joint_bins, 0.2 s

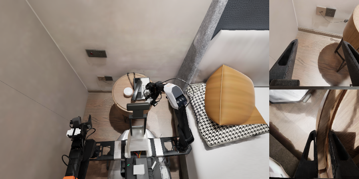R joints 30 120 -91 53 17 -105, 289 -109 142, -26 30 -92, 73 68 2, 18. L joints 2 20 -17 4 5 -4, 166 354 310, 93 11 -35, 12 -99 1, 68. Camera -99 28 1119, 50 -3 -87, -6 -100 0

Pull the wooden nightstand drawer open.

129 124 136 123 128 130 0 133 148 112 131 124 127 172
